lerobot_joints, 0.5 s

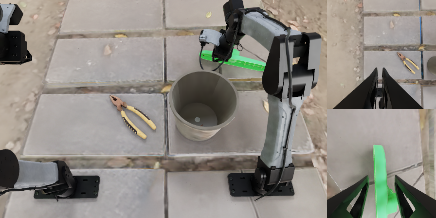R joints 8 130 107 -49 -5 -66, 506 -224 61, 30 14 -95, 93 -28 25, 57. L joints 13 80 104 -88 7 12, 275 353 301, 46 -2 -89, -1 -100 1, 13. Camera -91 8 712, 46 -1 -89, -1 -100 1
{"right_j1.pos": 7.6, "right_j2.pos": 129.8, "right_j3.pos": 107.2, "right_j4.pos": -49.4, "right_j5.pos": -5.4, "right_j6.pos": -65.8, "right_grip.pos": 58, "left_j1.pos": 13.2, "left_j2.pos": 79.8, "left_j3.pos": 104.2, "left_j4.pos": -88.2, "left_j5.pos": 7.0, "left_j6.pos": 12.1, "left_grip.pos": 13}

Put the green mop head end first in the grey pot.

{"right_j1.pos": 7.5, "right_j2.pos": 130.6, "right_j3.pos": 105.7, "right_j4.pos": -47.3, "right_j5.pos": -5.4, "right_j6.pos": -65.9, "right_grip.pos": 57, "left_j1.pos": 13.2, "left_j2.pos": 79.8, "left_j3.pos": 104.1, "left_j4.pos": -88.2, "left_j5.pos": 7.0, "left_j6.pos": 12.1, "left_grip.pos": 12}
